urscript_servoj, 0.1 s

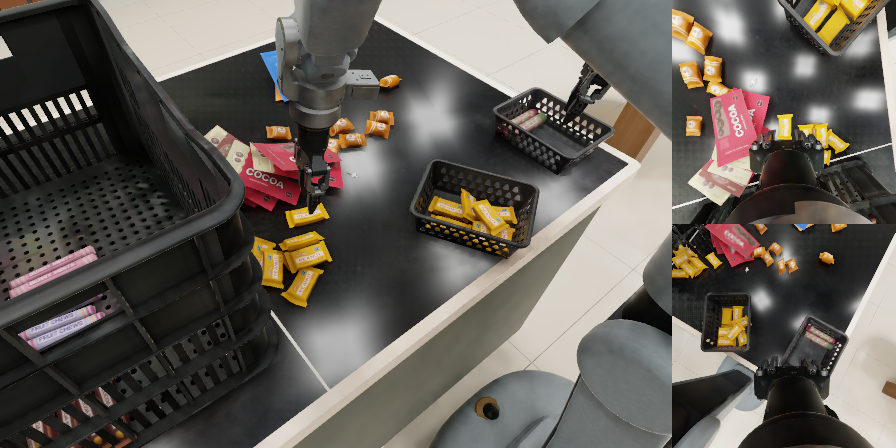R joints 72 38 -122 130 136 -39 31, 344 -204 137, 18 11 -98, 50 -87 -1, 43. L joints -50 -71 132 -85 -52 10 42, 520 247 46, 4 10 -99, -95 33 -1, 46. Camera 51 535 626, 52 -39 -76, -60 -80 0
servoj([1.2500, 0.6605, -2.1323, 2.2748, 2.3699, -0.6792, 0.5355]) # right
rq_move(146) # right
servoj([-0.8702, -1.2406, 2.3068, -1.4875, -0.8993, 0.1776, 0.7281]) # left
rq_move(140) # left

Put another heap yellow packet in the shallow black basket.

rq_move(145) # right
servoj([-0.8146, -1.2503, 2.3092, -1.4521, -0.8844, 0.1636, 0.7081]) # left
rq_move(139) # left
